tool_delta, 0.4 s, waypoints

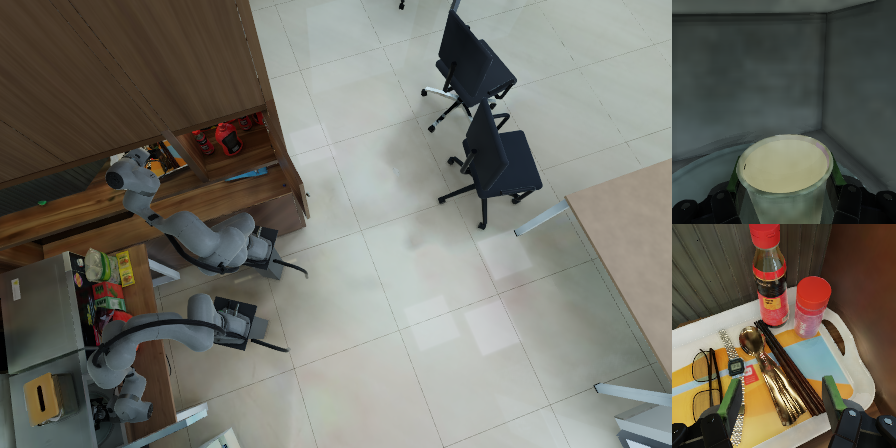R -837 1519 821, -6 67 74, 100 0 8, 74. L -1220 1992 -331, -100 4 -5, -5 1 100, 68. Camera 2121, 0 95 30, 100 0 0

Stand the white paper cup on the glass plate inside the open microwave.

R501500500500500500501 L490484499504499499499
